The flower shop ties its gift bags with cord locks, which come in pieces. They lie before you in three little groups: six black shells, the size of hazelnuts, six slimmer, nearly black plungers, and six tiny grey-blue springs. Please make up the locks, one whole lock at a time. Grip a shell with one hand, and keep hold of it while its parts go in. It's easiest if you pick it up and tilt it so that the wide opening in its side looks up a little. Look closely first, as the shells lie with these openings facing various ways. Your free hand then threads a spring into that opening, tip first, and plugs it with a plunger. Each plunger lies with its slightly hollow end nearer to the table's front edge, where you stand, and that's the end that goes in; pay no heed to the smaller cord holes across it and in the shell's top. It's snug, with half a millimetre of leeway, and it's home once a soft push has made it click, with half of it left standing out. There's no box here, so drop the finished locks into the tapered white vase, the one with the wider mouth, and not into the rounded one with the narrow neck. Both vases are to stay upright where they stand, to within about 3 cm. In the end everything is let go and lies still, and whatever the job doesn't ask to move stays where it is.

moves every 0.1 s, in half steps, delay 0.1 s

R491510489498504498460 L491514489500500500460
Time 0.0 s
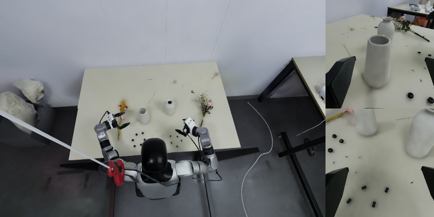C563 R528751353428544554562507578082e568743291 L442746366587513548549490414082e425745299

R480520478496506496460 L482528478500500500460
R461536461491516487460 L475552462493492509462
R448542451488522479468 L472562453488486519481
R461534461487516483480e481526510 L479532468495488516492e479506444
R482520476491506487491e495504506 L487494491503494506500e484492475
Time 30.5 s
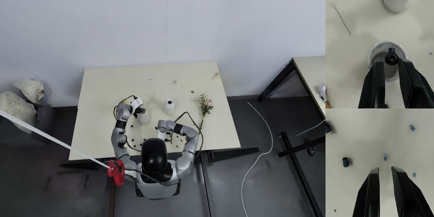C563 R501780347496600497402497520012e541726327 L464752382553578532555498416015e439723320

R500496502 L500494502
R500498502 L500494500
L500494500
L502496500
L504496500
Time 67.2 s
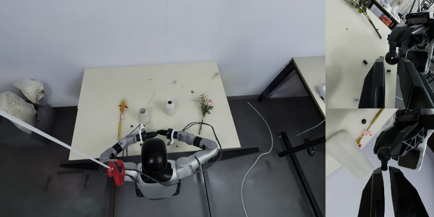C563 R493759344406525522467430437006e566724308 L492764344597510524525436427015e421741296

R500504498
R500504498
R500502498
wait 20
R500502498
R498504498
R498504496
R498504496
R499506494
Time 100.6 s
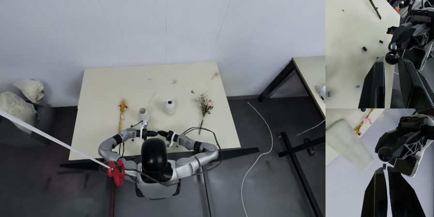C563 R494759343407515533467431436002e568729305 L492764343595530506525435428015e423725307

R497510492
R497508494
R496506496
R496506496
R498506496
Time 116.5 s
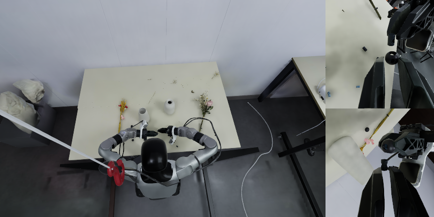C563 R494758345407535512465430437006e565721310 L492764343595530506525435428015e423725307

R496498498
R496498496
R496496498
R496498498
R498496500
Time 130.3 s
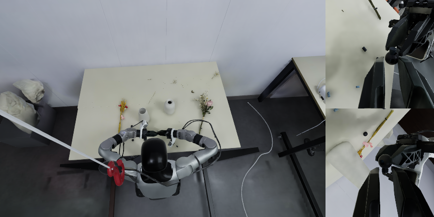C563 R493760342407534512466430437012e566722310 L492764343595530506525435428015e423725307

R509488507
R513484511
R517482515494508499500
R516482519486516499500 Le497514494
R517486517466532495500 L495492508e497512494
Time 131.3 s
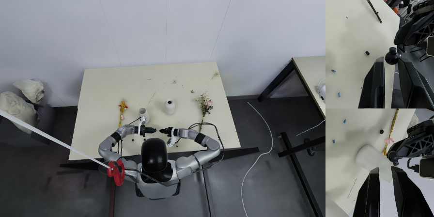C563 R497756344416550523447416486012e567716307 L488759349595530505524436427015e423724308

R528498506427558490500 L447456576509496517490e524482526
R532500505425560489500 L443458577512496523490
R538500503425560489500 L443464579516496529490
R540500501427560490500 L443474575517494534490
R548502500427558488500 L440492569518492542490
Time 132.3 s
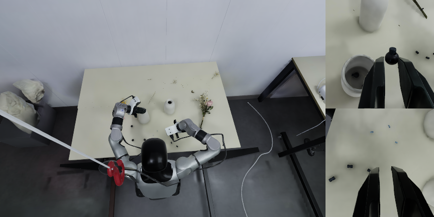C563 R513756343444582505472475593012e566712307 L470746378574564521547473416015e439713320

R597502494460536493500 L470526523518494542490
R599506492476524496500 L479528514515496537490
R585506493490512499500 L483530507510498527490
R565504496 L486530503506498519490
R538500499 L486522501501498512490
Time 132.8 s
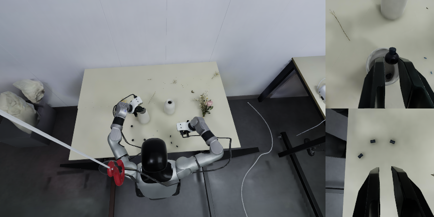C563 R531758341447585496490499599012e569710302 L466749382557576532553496415015e438711319

R524500502 L488518501499498508490
R512500501 L488512501497498506490
R512500503 L486510501499498506490
R510500501 L486510501499498506490
R510500501 L486510501499498506490
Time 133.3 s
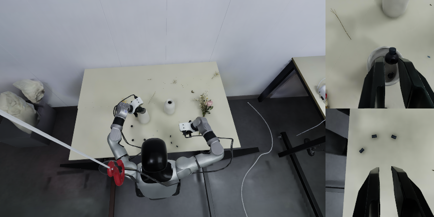C563 R534758341446584495489499599012e569710301 L466751382555577532553498415015e438711319

R508500501 L490508499
R506500503 L492504501
R504500502 L496502500
L498502500
hold
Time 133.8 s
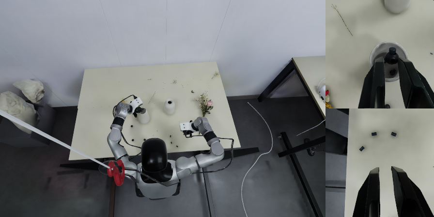C563 R535758341447585496491499600012e569710301 L464752382553578533553499416015e438711319

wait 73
L500500500500500500514
L500500500500500500512
L500500500500500500510
hold
hold
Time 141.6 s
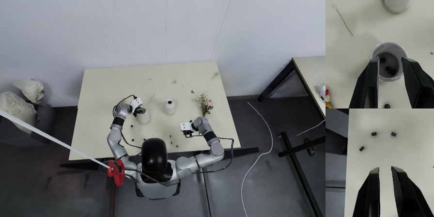C563 R535758341447585496491499600012e569710301 L464752382553578532553499415025e437711319

hold
R482506502500500500506 L501486494500504500500
R463514507500500500506 L501474486500508502500
R429526512 L501470462501528506500
R404532518502504500500 L501476442501544512500
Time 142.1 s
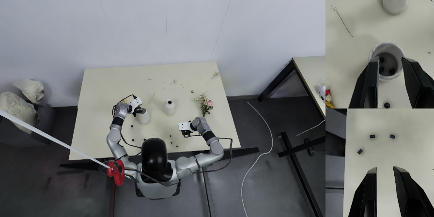C563 R531759342447585496492499600016e568711303 L464749381554578531551499414025e436710318

R394538519504520502500 L501490424503560516500
R396540519504538504500 L501500416502566518500
R404536518505552508500 L495514413503570516500
R412532519505560510500 L491522413503570516500
R428530516507566513500 L485534418505570516500
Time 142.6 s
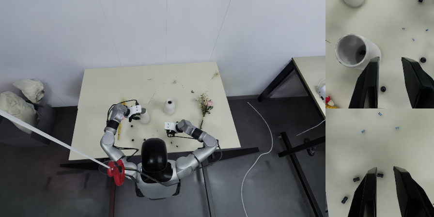C563 R509768346445582512514495599017e563718313 L464748365554583509510504401025e430707313

R435526512507570513500 L479546422503570516500
R445520511509572515500e475572514 L472558429503568516500
R451514512509574515500e469582507 L467562437503568516500
R461508515511576515500 L461570444503564514500
R466502517513578515500 L458574450503564514500
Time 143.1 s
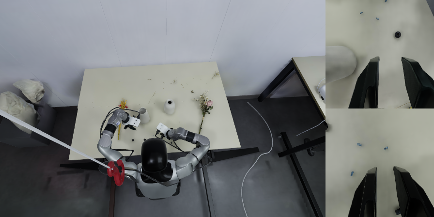C563 R496776349455575548568493573017e556734316 L458761348541590483456503410025e426712310

R475504514513576517500 L455578460505558512500
R481506512511574517500 L455578466505556512500
R487504511511566513500 L462570475503548510500
R491504511511556511500 L468562481503542508500
R497508512509540507500 L477552488501526506500
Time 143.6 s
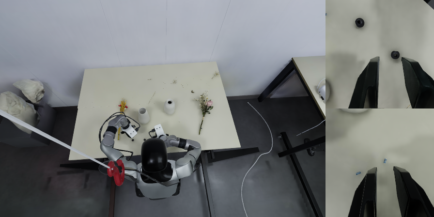C563 R491779350478569569595498532017e547748314 L451776340525593472427500432025e427719312

R497512510508526505500e473532482 L483546492502512504500
R495506506506512503500e483520488 L492528497
R494498501 L496512498e506498505
R494492501 L498504498
R490494497 L500502496
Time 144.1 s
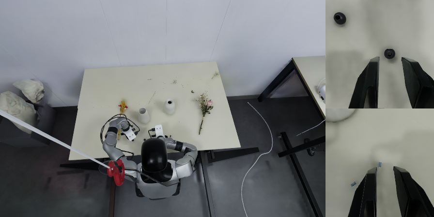C563 R492781352489566574599499515017e543754311 L448782339520594472421498438025e428723313

R490494497 L502502496
R490494495
R490494495
R492496495
R496498498
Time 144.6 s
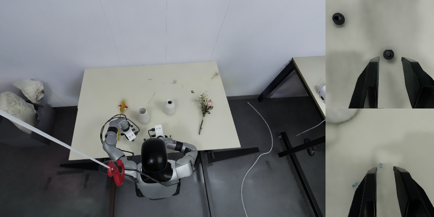C563 R491780352488566575599500516017e543754311 L449783338521594471422498438025e429723313

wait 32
R500506502 L500506502
R500512504500498500500 L500512502
R499522506500496498500 L500520502
R499526508500494498500 L500526500
R501528508 L498526500
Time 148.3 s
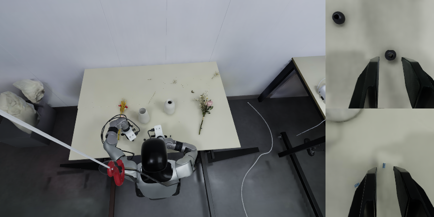C563 R490783352486565574598500519017e543754311 L449785339521594471422499438025e430724314

R501528508500496498500 L498524500
R501524508 L498520500
R501520506 L500518500
R500514504 L500512500
R500508500 L500506500
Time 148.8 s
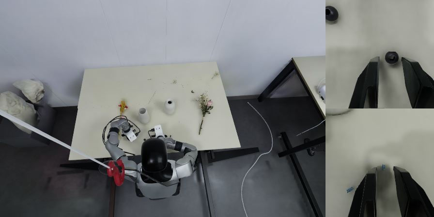C563 R491787354485565574598498521017e543754311 L449789339521594471422498438025e431727315

R500504500
hold
hold
hold
hold
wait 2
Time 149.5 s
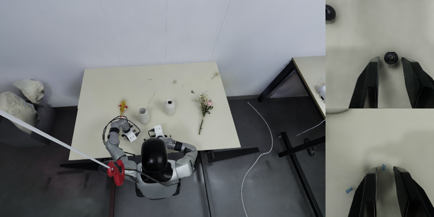C563 R491787354485565574598499521017e543754311 L449789339520594471422498438025e431727315

hold
hold
hold
hold
hold
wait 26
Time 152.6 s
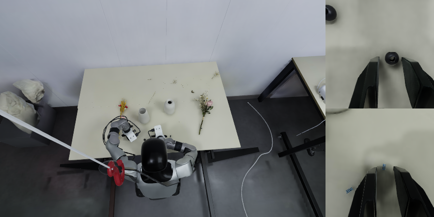C563 R491787354485565574598499521017e543754311 L449789339521594471422498438025e431727315

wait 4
R500500500500500500483 L500500500500500500474
R500500500500500500483 L500500500500500500474
R500500500500500500493 L500500500500500500486
L500500500500500500486
L500500500500500500486
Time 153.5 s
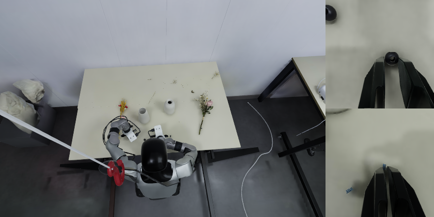C563 R491787354485565574598499521002e543753311 L449789339521594471422498438015e431727315

hold
R500488500502496498498 L502490500
R500474498504490496498 L504478500498498498490
R498464498515468487498 L512472499493486489490
R498462498524452482498 L520470502486474481490
R498462498532436475498 L532470503480462472490
R497462494537430471498 L538468505478456470490
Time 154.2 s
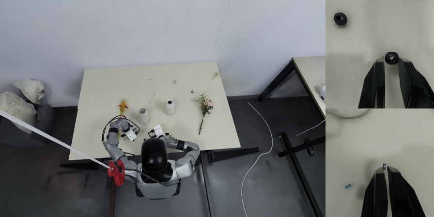C563 R491781354473558576589486542002e548748313 L451785338531589467429499429015e430727314

R497464494537428469498 L546468506477452468490
R495466492537426469498 L548468504475452468490
R497466492537426469498 L552470502473452466490
R499464492539426469498 L554470503473454466490
R499464492539428471498 L558472505475454466490
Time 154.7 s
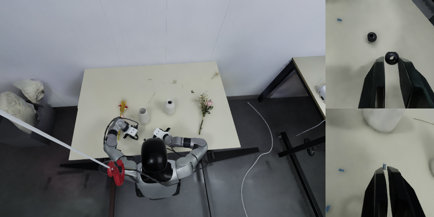C563 R492774353444548568549453574002e557735315 L460779339561573469458497409015e427728311

R499464492539428471498 L558472505475454468490
R499466492539428471498 L558472503475454468490
R501468492539426469498 L560472503473454468490
R505470494539428469498 L560472505473454466490
R506470495539428469498e509476493 L560472505475456466490
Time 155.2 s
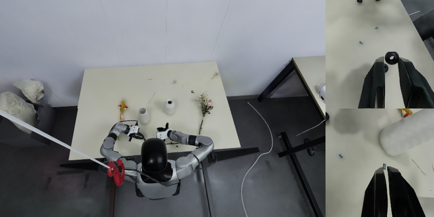C563 R492767352424546546501430571002e562725314 L470776340582554481486487402015e424728307

R506472495539428469498e502484498 L558472505475456466490
R508468499541428469498 L558470505475456468490
R510466501543428470498 L558470505475456468490
R508468499541430471498 L556470505475456466490
R508474497539430471498 L552472506475456466490
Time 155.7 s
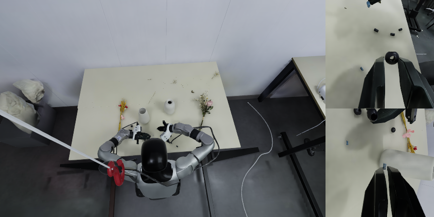C563 R492761349419558512448420530002e560720317 L482772342595530506517466407015e421730303

R510476497539430471498 L549472508475454466490
R512478499539432471498 L542470508479458468490
R512480499537434471498 L538470507480462470490
R510486499532444475498 L530472507484468473490
R508488501528452480498 L526476504486472477490
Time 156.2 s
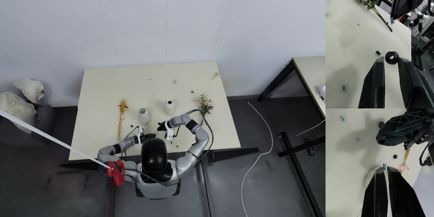C563 R493758346434574488429434475002e552716323 L489769343593514533535446423015e420733300

R504494496519468490498 L520478506491482483490
R500496496514480495498 L518476506495490488490
R498496498508494501498 L512480503499496492490
R494496497 L508484499499500494490
R494494501 L508488497
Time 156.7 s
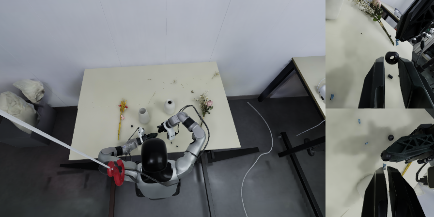C563 R494760344442580484431442458002e549715325 L491767345590510542539440430015e420735299

R496494504 L506490495
R496490504 L506490495
R495488506 L506490495e499508492
R495488508 L506492495e499508492
R495488508 L504492496
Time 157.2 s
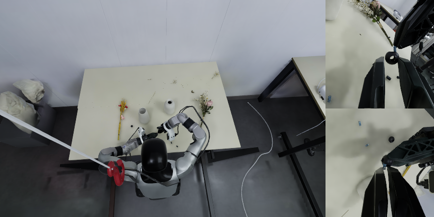C563 R494761344443580485430442457002e550716324 L491767344591509541538439430015e420736299

R495486508 L502494498
R496488504
R496492502
R498494504
R500496504
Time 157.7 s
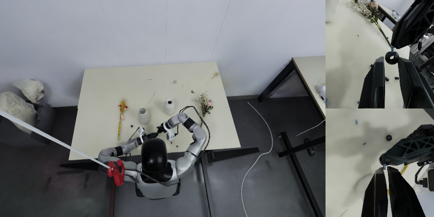C563 R493760344441579485431441458002e550716324 L492765344591508541537440429015e420736299

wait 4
R500500500
R498500500
R498502500
R498504498
R498504496
R498506496
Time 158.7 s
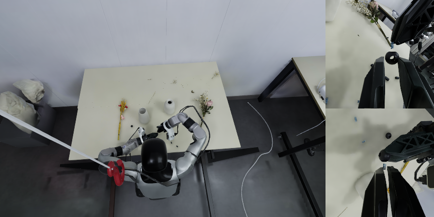C563 R493759345440579486431441458002e550716324 L492766344591508541537440430015e420736298

R501508494
R501508494
R501508494
R500506496
R500506496
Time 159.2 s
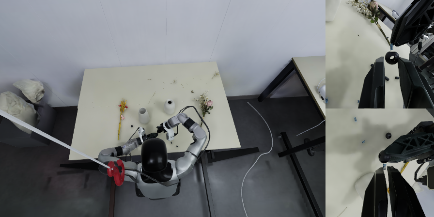C563 R493760344440579486431441458002e550716324 L492766344591508541537440430015e420736298

R502504498
R502504498
R502504498
R500502498
hold
hold
